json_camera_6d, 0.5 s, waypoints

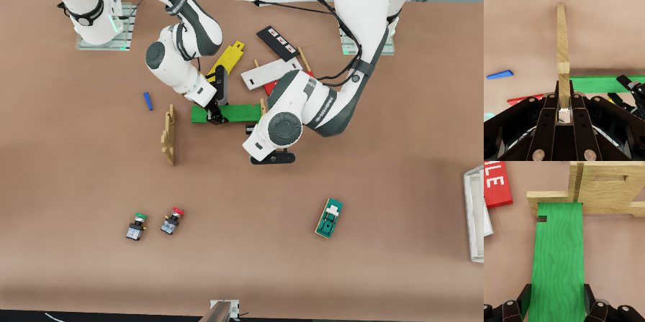R -58 -168 1112, 47 29 83, 2 94 -34, 64. L 75 -101 1004, -2 -11 99, -100 3 -2, 11. Camera 1033, 0 -34 -94
{"right": {"position": [-0.058, -0.168, 1.112], "rotation": [0.880, -0.173, -0.442, 0.016, 0.942, -0.335], "gripper": 0.064}, "left": {"position": [0.075, -0.101, 1.004], "rotation": [0.028, 0.994, 0.108, -0.999, 0.029, -0.016], "gripper": 0.011}}

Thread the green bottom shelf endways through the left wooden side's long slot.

{"right": {"position": [-0.049, -0.162, 1.112], "rotation": [0.873, -0.208, -0.441, 0.054, 0.940, -0.336], "gripper": 0.023}, "left": {"position": [0.072, -0.100, 1.006], "rotation": [0.040, 0.994, 0.099, -0.999, 0.042, -0.012], "gripper": 0.000}}
